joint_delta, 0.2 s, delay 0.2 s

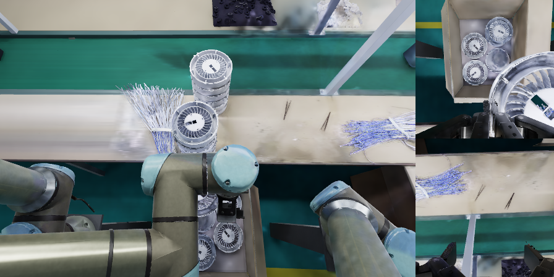R joints 44 -127 112 -95 -71 -40, 368 -526 513, 45 1 -89, 4 100 3, 88. L joints 2 -81 110 -119 -90 -85, 153 -41 239, 0 1 -100, 3 100 1, 4. Camera 77 -3 867, 36 2 -93, 1 -100 -1

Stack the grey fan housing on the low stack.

L569458396644499569496
